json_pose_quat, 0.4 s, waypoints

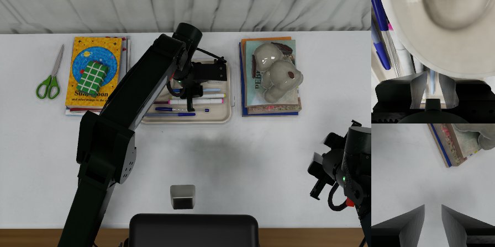R 290 -277 138, 45 -2 -89, 81 -42 42, 22. L 476 -5 15, 2 -32 -95, 100 5 0, 19. Camera 156 9 843, 26 2 -97, 2 -100 -1
{"right": {"position": [0.290, -0.277, 0.138], "rotation": [0.133, 0.821, 0.523, 0.189], "gripper": 0.022}, "left": {"position": [0.476, -0.005, 0.015], "rotation": [0.118, 0.681, 0.715, -0.111], "gripper": 0.019}}

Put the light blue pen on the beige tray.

{"right": {"position": [0.290, -0.277, 0.139], "rotation": [0.134, 0.820, 0.524, 0.189]}, "left": {"position": [0.471, -0.008, 0.031], "rotation": [0.121, 0.681, 0.711, -0.127], "gripper": 0.020}}
